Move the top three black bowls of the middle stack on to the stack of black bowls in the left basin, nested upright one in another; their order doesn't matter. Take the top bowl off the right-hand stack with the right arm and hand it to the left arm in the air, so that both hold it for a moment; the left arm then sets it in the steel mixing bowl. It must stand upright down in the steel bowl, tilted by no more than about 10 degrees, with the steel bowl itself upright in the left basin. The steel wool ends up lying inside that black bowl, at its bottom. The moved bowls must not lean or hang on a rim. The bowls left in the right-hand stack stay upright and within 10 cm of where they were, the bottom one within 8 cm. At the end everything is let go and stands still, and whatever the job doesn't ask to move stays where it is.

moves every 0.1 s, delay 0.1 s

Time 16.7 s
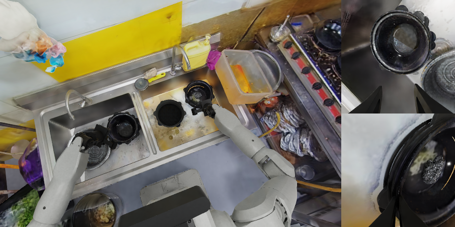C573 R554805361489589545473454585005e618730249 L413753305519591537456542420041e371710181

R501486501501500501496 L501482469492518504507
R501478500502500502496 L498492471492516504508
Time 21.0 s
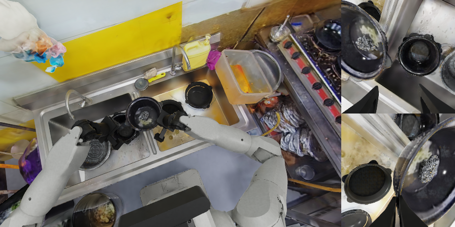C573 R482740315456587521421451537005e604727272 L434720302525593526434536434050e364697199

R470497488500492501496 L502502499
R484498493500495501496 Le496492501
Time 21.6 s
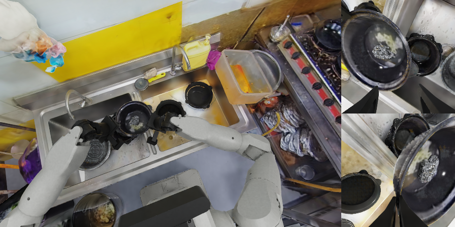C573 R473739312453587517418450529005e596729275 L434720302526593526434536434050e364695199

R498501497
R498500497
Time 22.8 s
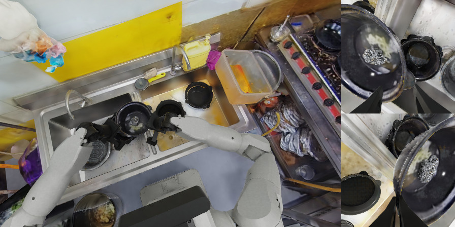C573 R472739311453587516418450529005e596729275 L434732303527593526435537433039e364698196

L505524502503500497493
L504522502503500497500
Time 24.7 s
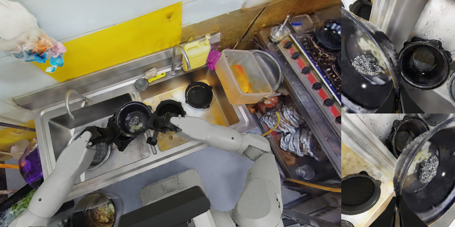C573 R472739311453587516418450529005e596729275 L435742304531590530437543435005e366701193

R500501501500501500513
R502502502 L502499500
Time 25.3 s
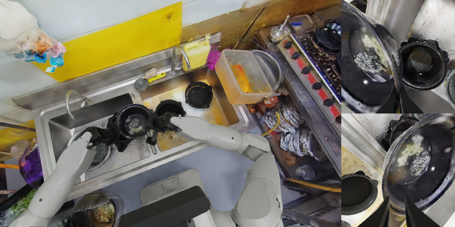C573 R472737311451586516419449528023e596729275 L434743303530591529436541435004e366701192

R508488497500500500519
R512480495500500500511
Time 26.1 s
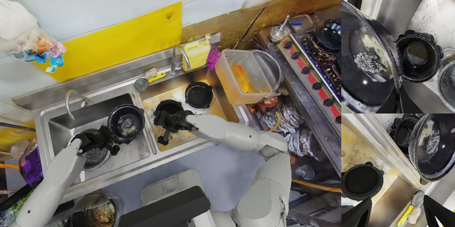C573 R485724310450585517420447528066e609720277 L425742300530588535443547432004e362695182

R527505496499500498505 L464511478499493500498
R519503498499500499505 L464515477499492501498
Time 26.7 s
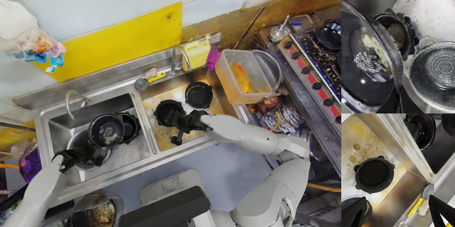C573 R500724309452586518419449529079e625711271 L399750286523587544460549423004e356677161

L447532470497487501498
L450531471498488501498
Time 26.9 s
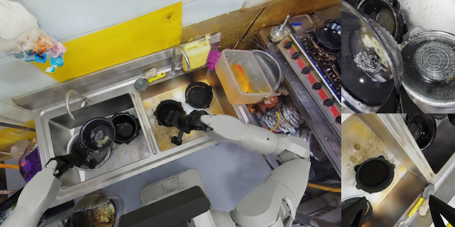C573 R500724309452586518419449529079e626711271 L388756281519587545467549419004e356672156

L449531471498488501498
L453536476496490503498
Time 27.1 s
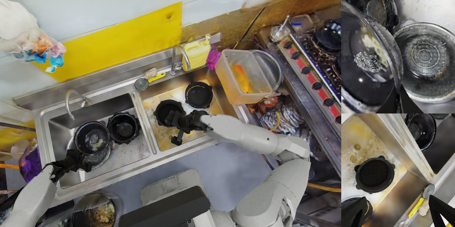C573 R500724309452586518419449529079e626711271 L379761276516587546474549417004e356669153

L458541479494491505498
L472546488493494507498
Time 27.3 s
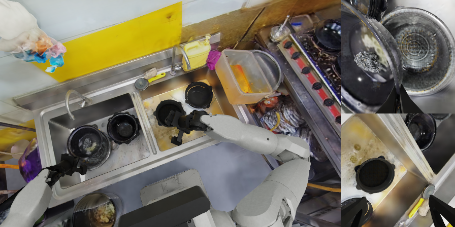C573 R500724309452586517419449529079e626711271 L369767272510589545479546414004e356668152

L486549495491497507498
L497541500492500505498e509542510
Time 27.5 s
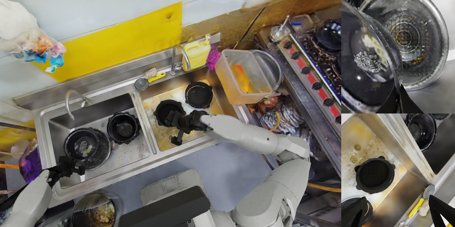C573 R500724309452586517419449529079e626711271 L364776269503591540480540411004e357672153

L501531503494500504498e509536508
L500518501497500503498e506521503
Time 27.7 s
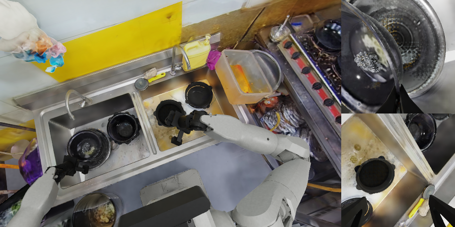C573 R500724309452586517419449529079e626711271 L365783271501593536479536409004e358680156

L498513494497500502498
L496507491
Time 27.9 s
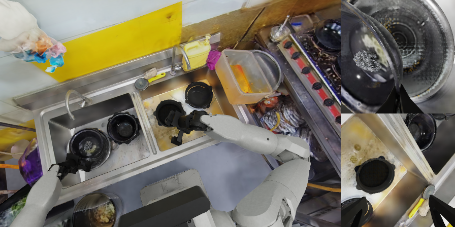C573 R500724309452586517419449529079e626711271 L365785272500593536478535409004e359684156

L494502495
L494500496
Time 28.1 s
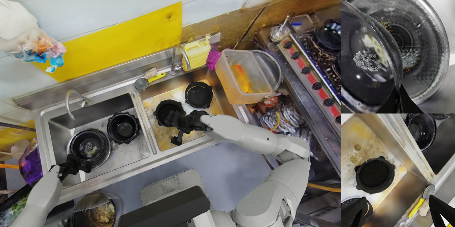C573 R500724309452586517419449529079e626711271 L366786271500594535478534409004e359684156

L494500497
L495501497
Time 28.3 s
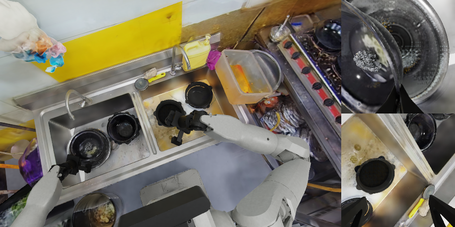C573 R500724309452586517419449529079e626711271 L365786271500594535478534409004e359684156

L497501498
hold
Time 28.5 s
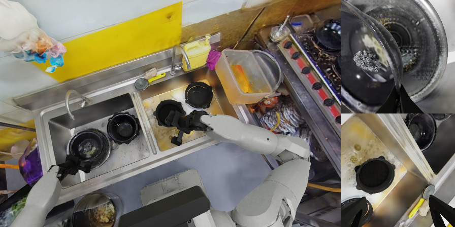C573 R500724309452586517419449529079e626711271 L364786270499594534478533408004e359683156

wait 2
L500512499
L500523500
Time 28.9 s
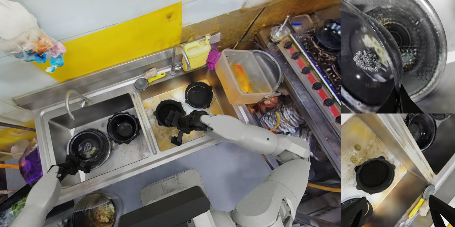C573 R500724309452586517419449529079e626711271 L364786270499594534478533408004e359684156

L502535500
L506542500
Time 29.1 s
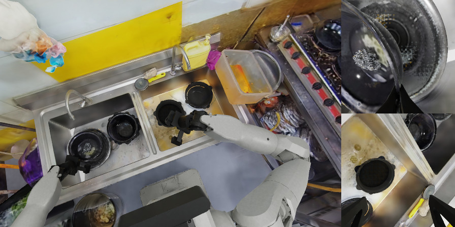C573 R500724309452586517419449529079e626711271 L362789270498594534477533408004e360685156

L508537500
L507529502
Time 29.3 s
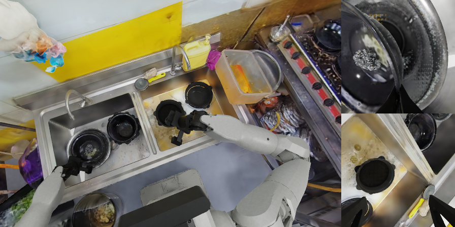C573 R500724309452586517419449529079e626711271 L362799269498594533478532408004e362691158

L506521504
L501517503
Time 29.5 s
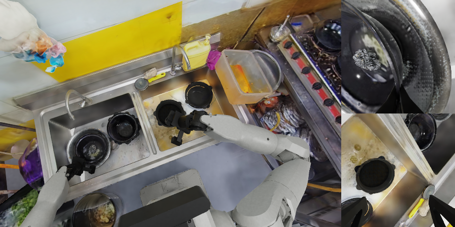C573 R500724309452586517419449529079e626711271 L364804269499594533478532408004e363695159

L500513501499499499514
L502510499496499497507
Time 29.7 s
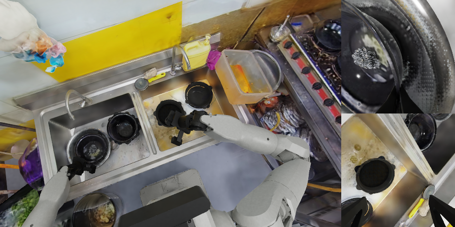C573 R500724309452586517419449529079e626711271 L363807270498594533478532408004e364696160

L503508498494500496514
L503508496492500496507
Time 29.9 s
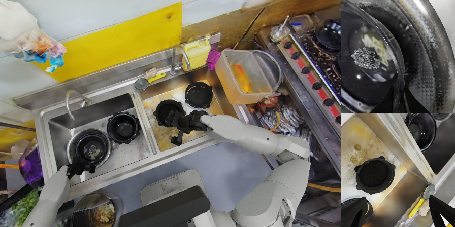C573 R500724309452586517419449529079e626711271 L363807270499595532478531408012e364697160

L504499495494499497507
L505489495496500498500
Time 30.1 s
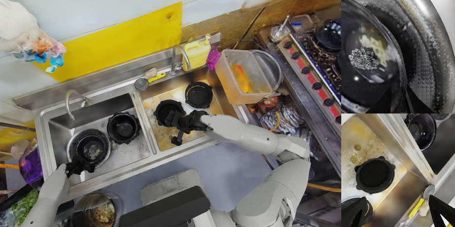C573 R500724309452586517419449529079e626711271 L362808269502596527480527406018e364698162

L504480494497500498500
L500474494496500499500
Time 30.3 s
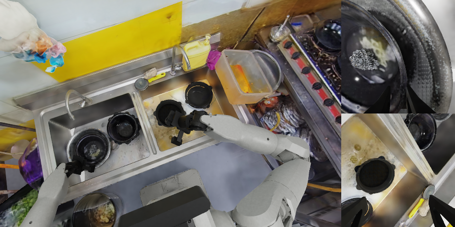C573 R500724309452586517419449529079e626711271 L364807269503597526480526405020e364697162

L499466496497500500517
L502461497497500500517
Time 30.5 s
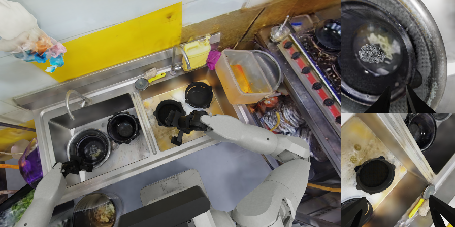C573 R500724309452586517419449529079e626711271 L363799269504597525481525405023e362693161

L503456497497500500529
L503453498498500500521
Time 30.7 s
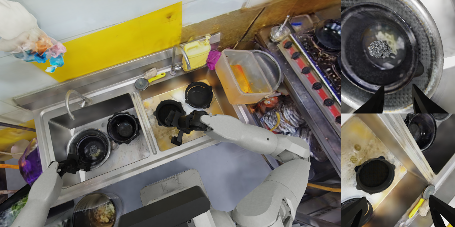C573 R500724309452586517419449529079e626711271 L364790270504597524481524405039e360688160

L502454499498501500529e494478492
L502458498498501500519e495481493
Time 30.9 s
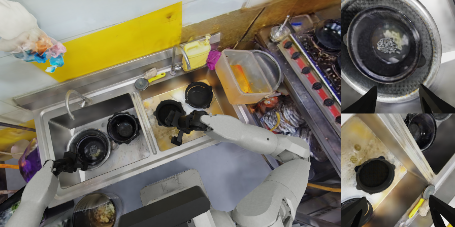C573 R500724309452586517419449529079e626711271 L364782271505597524481525405054e359684159

L504473495497500500519
L507487489495500500510
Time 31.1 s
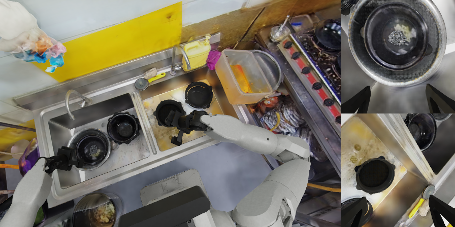C573 R500724309452586517419449529079e626711271 L363768274504596526481526406073e358679157

L504497491497500500505
L503502494
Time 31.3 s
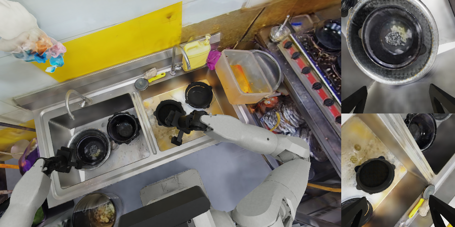C573 R500724309452586517419449529079e626711271 L364766272503597524481524405079e357677157

L503505494
L502506494
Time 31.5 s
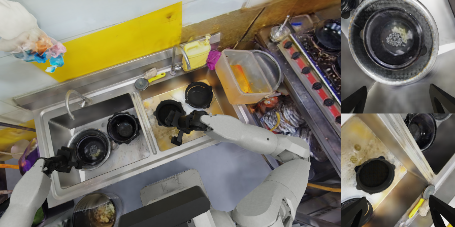C573 R500724309452586517419449529079e626711271 L364766272504597524480525405080e357677157

L502507494
L502505495
L502503496
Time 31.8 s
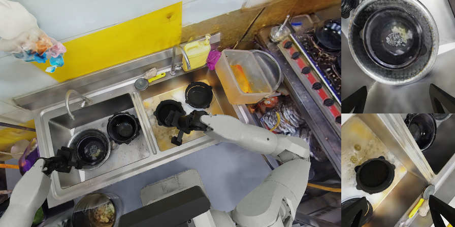C573 R500724309452586517419449529079e626711271 L364766272504597524481524405080e357677157

L501503497
L500502499
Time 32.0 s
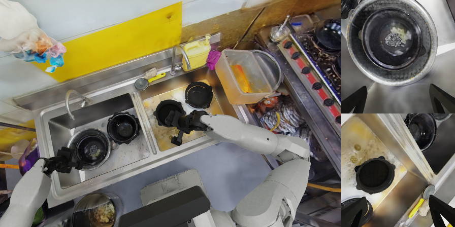C573 R500724309452586517419449529079e626711271 L364766272504597523481524405080e357677157

hold
hold
